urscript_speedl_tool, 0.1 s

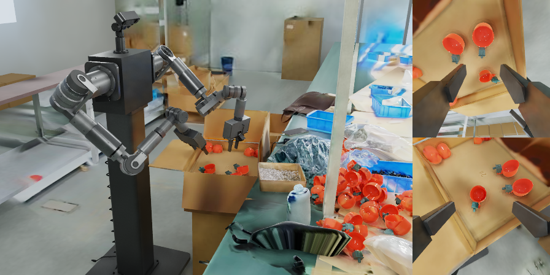R -29 776 1941, 44 79 43, 69 1 -72, 80. L 134 759 1932, -13 99 11, -67 0 -75, 44. Camera 1093, 0 34 94, 100 0 0

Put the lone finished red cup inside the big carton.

halt
